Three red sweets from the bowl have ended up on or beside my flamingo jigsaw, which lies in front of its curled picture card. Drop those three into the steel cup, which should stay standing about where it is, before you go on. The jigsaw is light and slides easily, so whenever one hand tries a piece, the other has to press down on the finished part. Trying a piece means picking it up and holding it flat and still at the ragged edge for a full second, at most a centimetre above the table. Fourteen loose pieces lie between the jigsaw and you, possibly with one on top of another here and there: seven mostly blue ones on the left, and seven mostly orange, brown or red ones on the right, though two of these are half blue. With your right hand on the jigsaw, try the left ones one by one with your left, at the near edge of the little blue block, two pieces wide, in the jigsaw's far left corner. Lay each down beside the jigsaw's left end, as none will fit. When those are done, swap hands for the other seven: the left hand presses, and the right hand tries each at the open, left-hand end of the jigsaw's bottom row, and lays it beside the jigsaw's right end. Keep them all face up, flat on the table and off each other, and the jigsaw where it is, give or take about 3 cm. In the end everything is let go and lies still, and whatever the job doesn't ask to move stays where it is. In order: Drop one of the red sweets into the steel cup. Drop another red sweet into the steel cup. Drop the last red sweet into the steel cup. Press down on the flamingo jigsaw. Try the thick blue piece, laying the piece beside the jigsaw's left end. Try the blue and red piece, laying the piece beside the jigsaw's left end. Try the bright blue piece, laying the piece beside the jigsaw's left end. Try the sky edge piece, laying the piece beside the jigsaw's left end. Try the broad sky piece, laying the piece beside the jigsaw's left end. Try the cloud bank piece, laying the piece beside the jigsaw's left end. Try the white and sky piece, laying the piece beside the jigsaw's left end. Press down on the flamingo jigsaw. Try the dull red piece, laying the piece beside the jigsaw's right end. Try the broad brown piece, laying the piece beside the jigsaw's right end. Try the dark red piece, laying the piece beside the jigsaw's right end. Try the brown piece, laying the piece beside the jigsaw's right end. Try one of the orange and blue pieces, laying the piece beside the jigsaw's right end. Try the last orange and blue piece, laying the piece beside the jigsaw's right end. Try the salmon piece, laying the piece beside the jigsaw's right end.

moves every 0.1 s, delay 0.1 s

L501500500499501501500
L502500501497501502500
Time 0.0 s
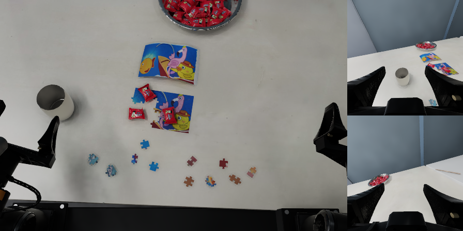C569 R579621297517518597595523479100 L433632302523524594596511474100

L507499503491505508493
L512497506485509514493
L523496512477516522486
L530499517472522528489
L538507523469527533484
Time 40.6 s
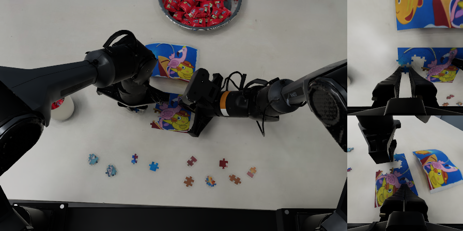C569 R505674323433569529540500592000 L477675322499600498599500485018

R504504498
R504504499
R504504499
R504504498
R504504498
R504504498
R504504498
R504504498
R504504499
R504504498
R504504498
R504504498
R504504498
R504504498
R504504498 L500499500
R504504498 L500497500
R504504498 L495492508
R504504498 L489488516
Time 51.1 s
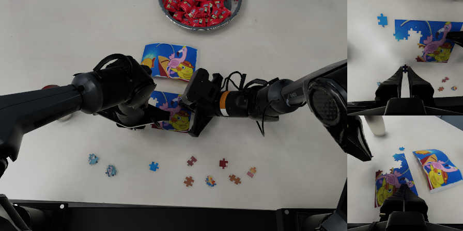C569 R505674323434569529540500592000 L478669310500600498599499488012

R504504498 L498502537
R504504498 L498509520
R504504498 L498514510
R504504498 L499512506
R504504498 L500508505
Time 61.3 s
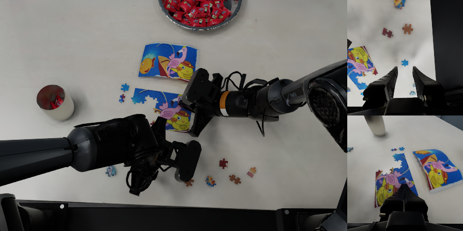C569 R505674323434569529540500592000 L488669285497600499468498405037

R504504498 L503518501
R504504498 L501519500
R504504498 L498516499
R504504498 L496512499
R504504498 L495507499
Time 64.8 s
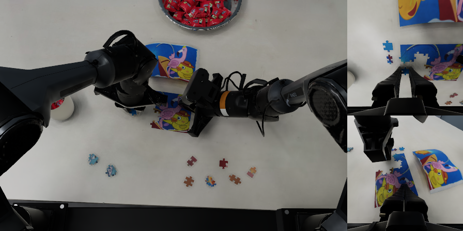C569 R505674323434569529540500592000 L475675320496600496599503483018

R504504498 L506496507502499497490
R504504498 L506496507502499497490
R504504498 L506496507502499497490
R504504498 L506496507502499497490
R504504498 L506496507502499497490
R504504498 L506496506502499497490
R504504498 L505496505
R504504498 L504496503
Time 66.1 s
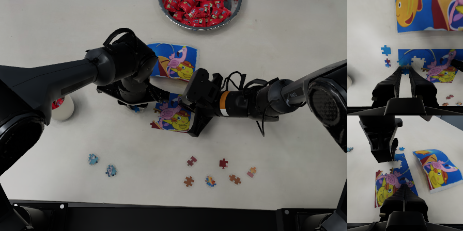C569 R505674323434569529540500592000 L477674322499600498599500485018

R504504498
R504504498
R504504498
R504504498
R504504498
R504504498
R504504498
R504504498
R504504498
R504504498
R504504498
R504504498 L499499499
R504504498 L499497500
R504504498 L491492497
R504504498 L484487495
R504504498 L472490492
R504504498 L465496489
R504504498 L472507491
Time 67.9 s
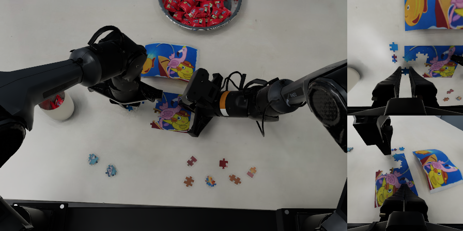C569 R505674323434569529540500592000 L470671320500600498599500485018

R504504498 L483515495
R504504498 L495515501
R504504498 L499512502
R504504498 L499508502
R504504498 L498506501
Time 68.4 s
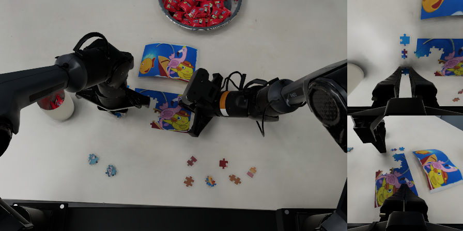C569 R505674323434569529540500592000 L466674318500600498599500485018

R504504498 L498505501
R504504498 L498505501
R504504498 L498505501
R504504498 L499504501
R504504498 L499502501
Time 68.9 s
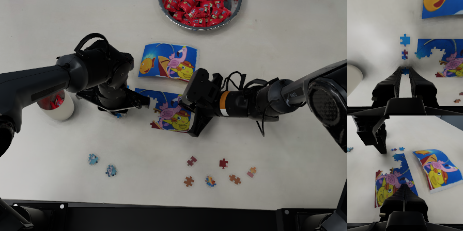C569 R505674323434569529540500592000 L466675319500600497599500486018

R504504498
R504504498
R504504498
R504504498
R504504498
R504504498
R504504498 L500500500500500500514
R504504498 L500500500500500500507
R504504498
R504504498
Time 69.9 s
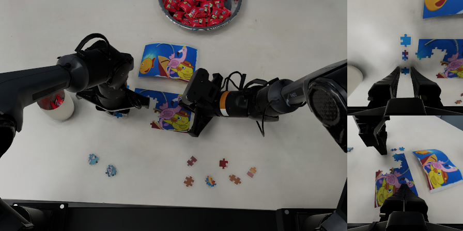C569 R505674323434569529540500592000 L466675319500600497599500485026

R504504498
R504504498
R504504498
R504504498 L500496500
R504504498 L500492500
R504504498 L500481496500497500500
R504504498 L501470494500495500500
R504504498 L501471475500482500506
R504504498 L501478456500469500506
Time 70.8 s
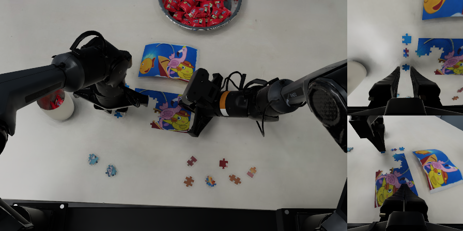C569 R505674323434569529540500592000 L466671318500600498599500489026

R504504498 L501488432500454500512
R504504498 L499495417498445500509
R504504498 L498498422498447500505
R504504498 L499499433499453499500
R504504498 L500502456499469500500
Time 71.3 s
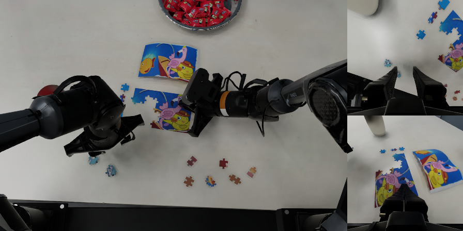C569 R505674323434569529540500592000 L465666292500600500588500547039

R504504498 L501505475499481499500
R504504498 L502504489500491499500
R504504498 L503503494500496499500
R504504498 L503501496
R504504498 L501500496
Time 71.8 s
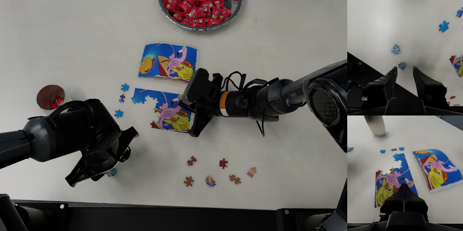C569 R505674323434569529540500592000 L465668284500600500576500565039

R504504498 L501500496
R504504498 L501500496
R504504498 L501500496
R504504498 L501500496
R504504498 L501500497
R504504498 L500499498
R504504498
R504504498
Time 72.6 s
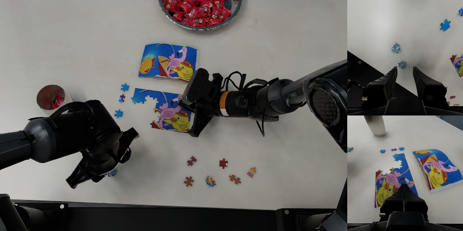C569 R505674323434569529540500592000 L465668284500600499576501566039

R504504498
R504504498
R504504498
R504504498 L499500498500502500495
R504504498 L499500498500504500495
R504504498 L498502496500509500485
R504504498 L497503496500513500488
R504504498 L498509498500511500493
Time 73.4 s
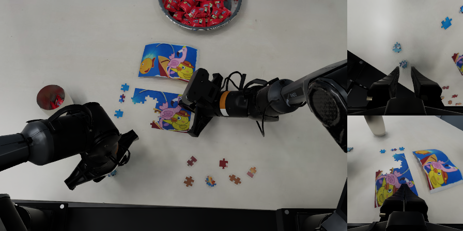C569 R505674323434569529540500592000 L465668282500600499578501563026

R504504498 L500514500501507499500
R504504498 L502518502501504499500
R504504498 L501521502
R504504498 L501516503
R504504498 L501511502
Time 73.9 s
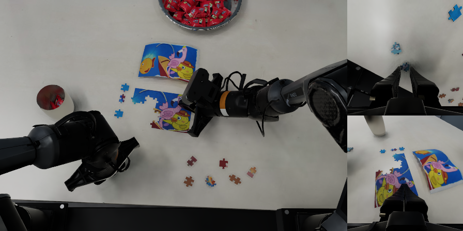C569 R505674323434569529540500592000 L464674281501600499582500557022

R504504498 L501506502
R504504498 L500504502
R504504498 L500503502
R504504498 L500503502
R504504498 L500503502
R504504498 L500503502
R504504498 L500503502
R504504498 L499503501
R504504498 L499502501
R504504498 L499502501
R504504498 L499502501
R504504498 L499502501
R504504498 L499502501
R504504498 L499502501
R504504498 L499502501
R504504498 L499502501
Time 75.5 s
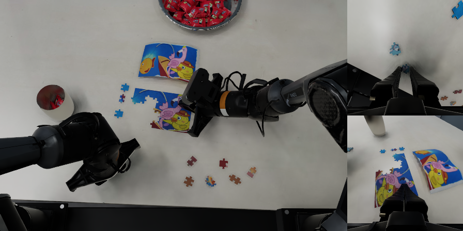C569 R505674323434569529540500592000 L464675281501600499582500557022

R504504498 L499501501
R504504498 L499499501
R504504498 L499498501
R504504498 L499497501
R504504498 L500497502
R504504498 L500497502
R504504498 L500497502
R504504498 L500497502
R504504498 L500497502
R504504498 L500497502
R504504498 L500498501
R504504498 L501498501
R504504498 L501498500
R504504498 L501498500
